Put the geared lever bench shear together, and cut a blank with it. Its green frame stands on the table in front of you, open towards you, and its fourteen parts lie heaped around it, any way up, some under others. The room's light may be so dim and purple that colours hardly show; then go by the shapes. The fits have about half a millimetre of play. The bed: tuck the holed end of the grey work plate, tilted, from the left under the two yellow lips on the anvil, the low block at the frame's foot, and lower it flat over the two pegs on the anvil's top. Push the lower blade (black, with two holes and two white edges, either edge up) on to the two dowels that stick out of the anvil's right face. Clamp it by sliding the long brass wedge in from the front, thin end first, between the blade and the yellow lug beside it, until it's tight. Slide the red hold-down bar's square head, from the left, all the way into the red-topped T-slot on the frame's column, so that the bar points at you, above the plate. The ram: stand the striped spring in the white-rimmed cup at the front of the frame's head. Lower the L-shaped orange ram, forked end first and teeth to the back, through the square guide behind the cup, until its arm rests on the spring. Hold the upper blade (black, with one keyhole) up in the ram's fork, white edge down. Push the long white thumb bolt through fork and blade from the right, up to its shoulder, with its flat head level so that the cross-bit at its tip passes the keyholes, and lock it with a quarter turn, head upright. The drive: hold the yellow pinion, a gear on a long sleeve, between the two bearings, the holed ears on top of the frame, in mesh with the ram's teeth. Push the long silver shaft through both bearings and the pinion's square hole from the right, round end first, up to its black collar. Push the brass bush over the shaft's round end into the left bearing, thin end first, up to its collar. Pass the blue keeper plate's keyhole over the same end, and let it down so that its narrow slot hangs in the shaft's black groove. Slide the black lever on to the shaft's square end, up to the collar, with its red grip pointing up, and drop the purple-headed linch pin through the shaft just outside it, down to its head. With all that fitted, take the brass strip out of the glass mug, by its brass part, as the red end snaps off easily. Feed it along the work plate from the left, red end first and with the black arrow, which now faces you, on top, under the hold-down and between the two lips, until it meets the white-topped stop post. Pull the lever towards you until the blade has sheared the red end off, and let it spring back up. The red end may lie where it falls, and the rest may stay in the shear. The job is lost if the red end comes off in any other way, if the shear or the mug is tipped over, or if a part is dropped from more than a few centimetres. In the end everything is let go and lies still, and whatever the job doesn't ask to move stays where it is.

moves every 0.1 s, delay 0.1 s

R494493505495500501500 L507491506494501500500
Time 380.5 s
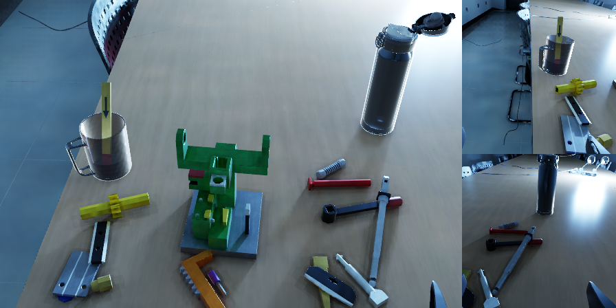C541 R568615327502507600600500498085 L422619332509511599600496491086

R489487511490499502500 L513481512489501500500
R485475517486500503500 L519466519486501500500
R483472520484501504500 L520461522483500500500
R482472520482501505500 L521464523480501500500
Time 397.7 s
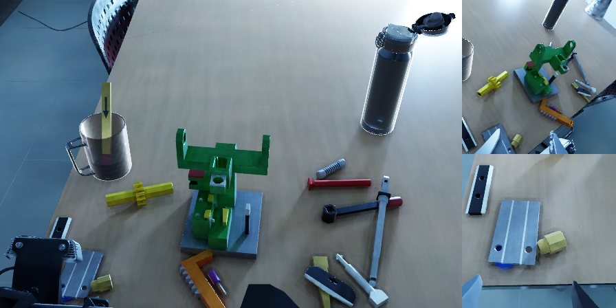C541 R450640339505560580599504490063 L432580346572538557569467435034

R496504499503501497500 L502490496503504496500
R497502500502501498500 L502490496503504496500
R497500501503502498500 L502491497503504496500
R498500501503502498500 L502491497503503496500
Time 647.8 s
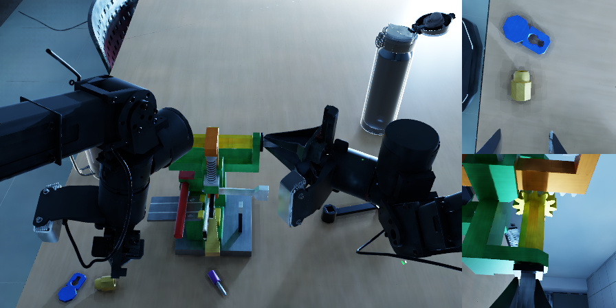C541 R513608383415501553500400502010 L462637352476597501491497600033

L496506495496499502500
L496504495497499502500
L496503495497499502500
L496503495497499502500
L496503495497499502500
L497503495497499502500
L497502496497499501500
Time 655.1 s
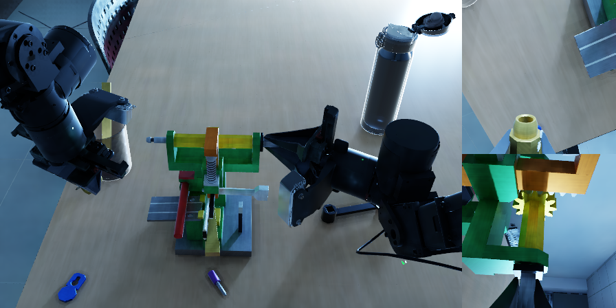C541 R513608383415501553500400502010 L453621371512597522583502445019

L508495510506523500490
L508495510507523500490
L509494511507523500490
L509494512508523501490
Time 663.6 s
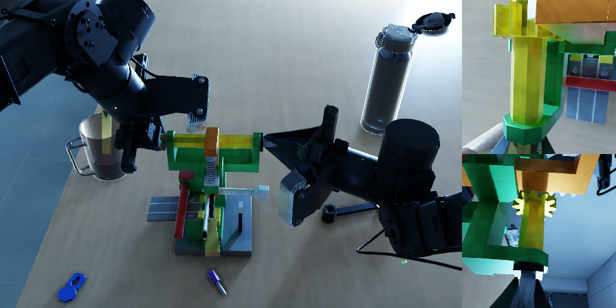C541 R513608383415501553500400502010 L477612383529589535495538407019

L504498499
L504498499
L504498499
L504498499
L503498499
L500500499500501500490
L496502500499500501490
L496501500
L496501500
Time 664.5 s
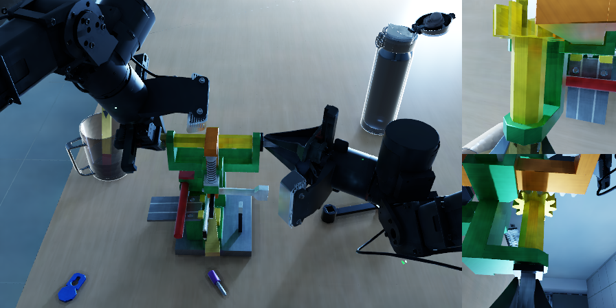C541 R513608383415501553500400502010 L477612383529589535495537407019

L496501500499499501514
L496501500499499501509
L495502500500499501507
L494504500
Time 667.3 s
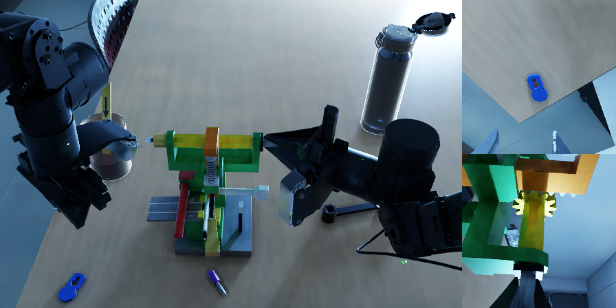C541 R513608383415501553500400502010 L448624355495600496577501436038

L486519491493486507500
L488516493494488506500
L489516494494489506500
L488518493493489507500
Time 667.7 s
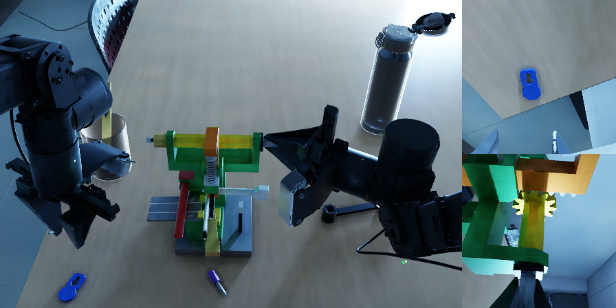C541 R513608383415501553500400502010 L447631353493599487586499450038

L489515494495491506500
L489509496497494505500
L490508497497496505500
L490509497496496506500
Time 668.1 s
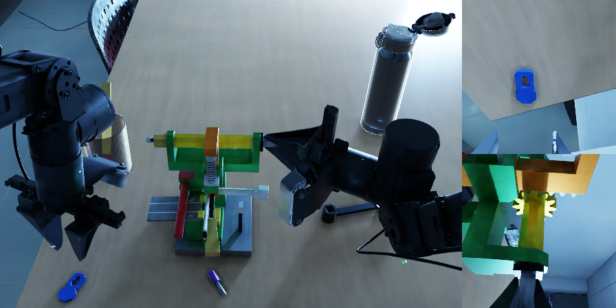C541 R513608383415501553500400502010 L447635352493598483590499457038

L490510496496495506500
L490509496497495505500
L490509496497496505500
L490508496497497505500
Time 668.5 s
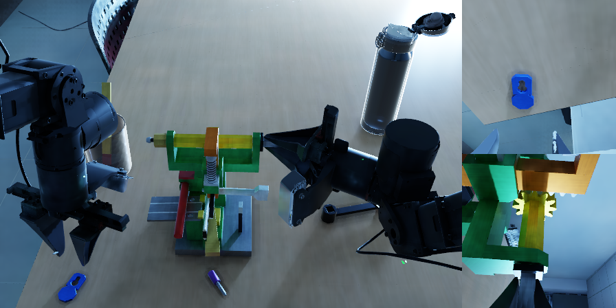C541 R513608383415501553500400502010 L447638351494598481592499462038

L489505497497498505500
L489503497498499505500
L489502497498499505500
L489501497498500505500
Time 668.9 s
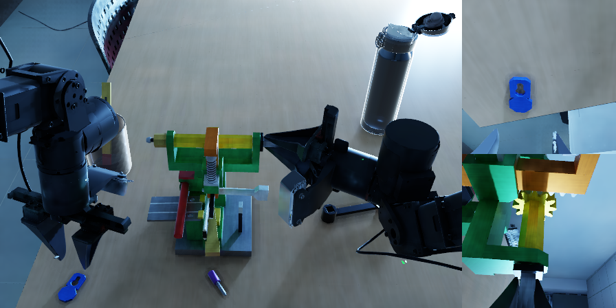C541 R513608383415501553500400502010 L447639351494598480593498463038

L489501497498500505500
L491501498498500504500
L494501498499500503500
L497500499
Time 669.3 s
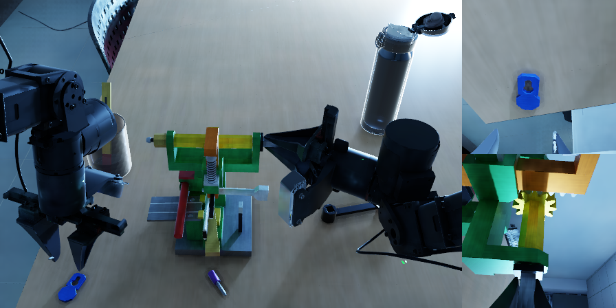C541 R513608383415501553500400502010 L445639350490597478593501463038

hold
hold
hold
hold
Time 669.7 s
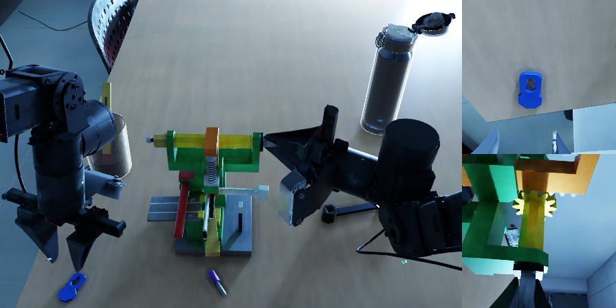C541 R513608383415501553500400502010 L445639350490597478593502463038

L498510498500500499500
L497519496
L498517497
L499512500501500498500
L500511500
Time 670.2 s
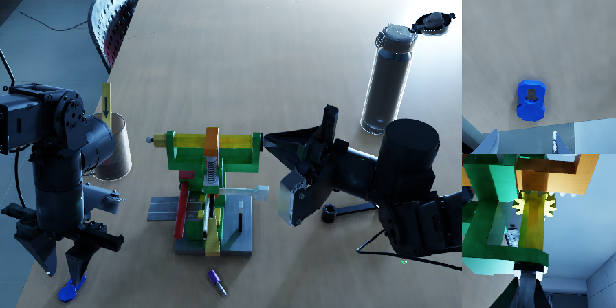C541 R513608383415501553500400502010 L443646348489597477593502464038

L500511499
L500510499
L501506500
L501505500
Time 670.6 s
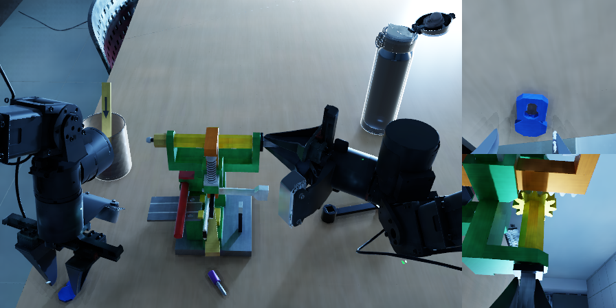C541 R513608383415501553500400502010 L443649347490597476593501464038

L501505500
L501506499
L501507500
L501504500
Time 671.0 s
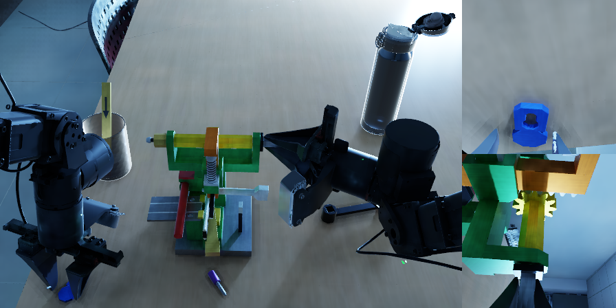C541 R513608383415501553500400502010 L442651347490597477593501464038

L501503500
L501503500
L501503500500501499463
L501503500500501499463
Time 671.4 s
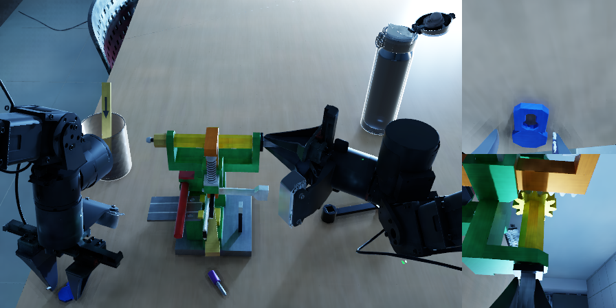C541 R513608383415501553500400502010 L442651347490597477593501464025

L501503500500501499476
L502503500500501499478
L502503500500500499478
L502503500500500499478
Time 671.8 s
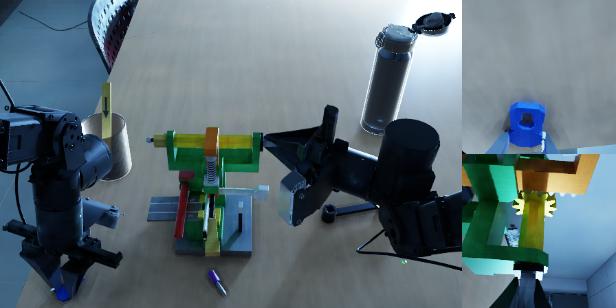C541 R513608383415501553500400502010 L442651347490597477593501464023

L502503500
L502503500
L502503500
L502503500
L502502500
L502502500
L502503500
L502503500
L502491500
L502479500
L504470503502503495490
L504467505505505492490
L506475509507508488490
L506482512509510486490
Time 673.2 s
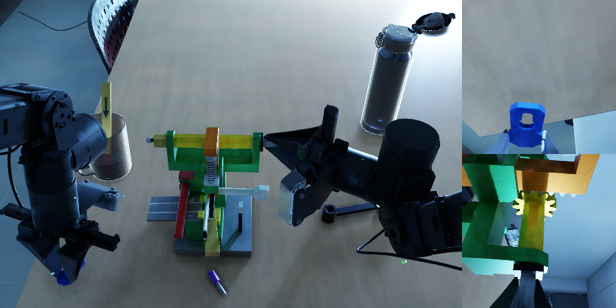C541 R513608383415501553500400502010 L444642349498598482591495459023

L507487515510512485490
L508487516511512484490
L509487515512512484490
L508486515512512483490
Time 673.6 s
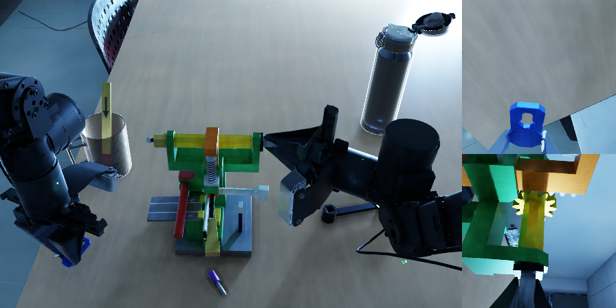C541 R513608383415501553500400502010 L446638354514599492583484447023

L508485516512512483490
L508485515512512483490
L509485515512512483490
L510484515512512483490
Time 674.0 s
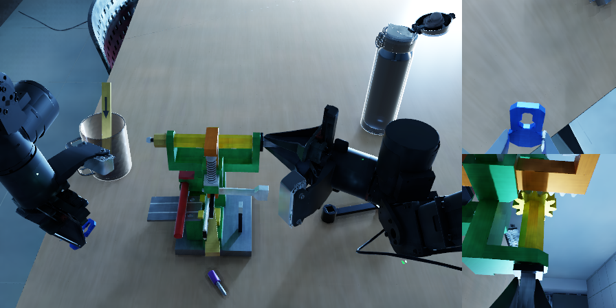C541 R513608383415501553500400502010 L449634359534594501571476434023

L509484515512512483490
L509484514512512483490
L510484515513512483490
L510484515513512483490
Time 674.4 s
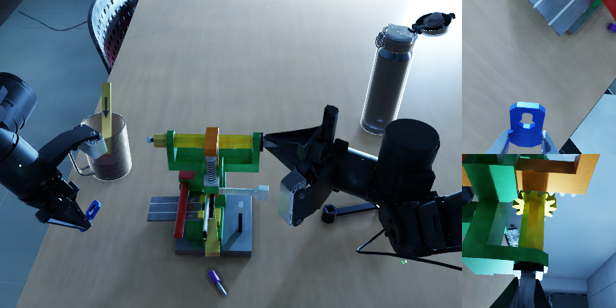C541 R513608383415501553500400502010 L451630364552585507557472422023

L511484515512512483490
L511484515512512482490
L512483516513513482490
L512483516513513482490
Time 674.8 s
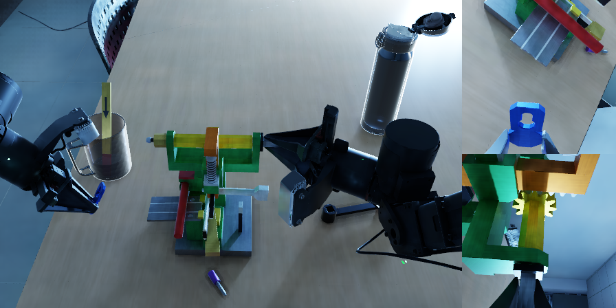C541 R513608383415501553500400502010 L454626369569572509540473412023

L512483515513512482490
L513482514512512482490
L514482515512512482490
L514482514512512482490
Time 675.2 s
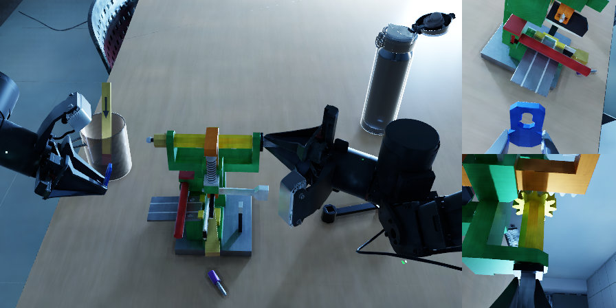C541 R513608383415501553500400502010 L458623374581558507524478405023

L515482513512512482490
L516481513512512481490
L516482512510511482490
L514484509508509485490
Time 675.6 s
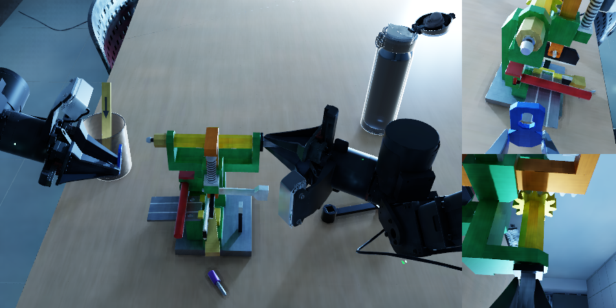C541 R513608383415501553500400502010 L463618381592538501506489401023

L512485506507507488490
L511487503505505491490
L511490501503503493490
L511491500502502495490
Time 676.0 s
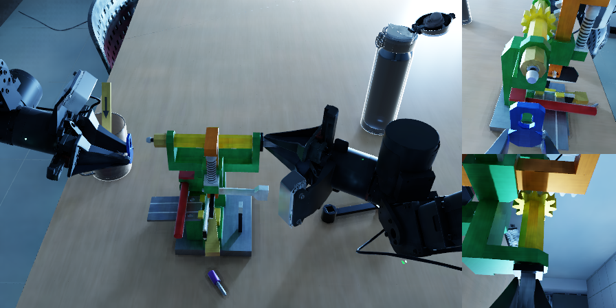C541 R513608383415501553500400502010 L466616382595530497499494400023

L511491501502501496490
L510492501501501496490
L509492501501501496490
L506491500501501496490
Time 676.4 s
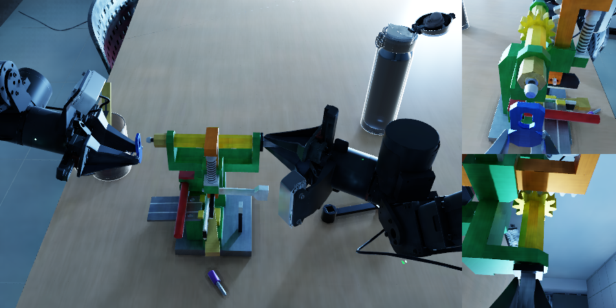C541 R513608383415501553500400502010 L470616383596529496497496400023

L504491500501501496490
L503492500501500496490
L502492500501500496490
L502492500501500497490
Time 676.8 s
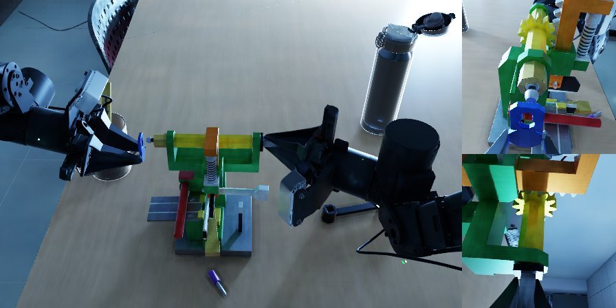C541 R513608383415501553500400502010 L470617383596528496497495400023

L502489500502501497490
L502491499
L501495499
hold
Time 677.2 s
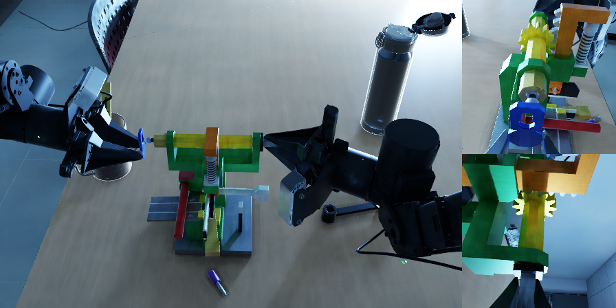C541 R513608383415501553500400502010 L471614383596526496497496400023

hold
hold
hold
L501499500
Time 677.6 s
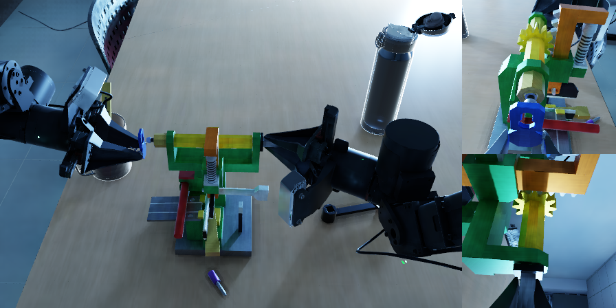C541 R513608383415501553500400502010 L471614383597526496497496400023

L503498499501499498490
L504498499
L504498501
L505499501
L506500500
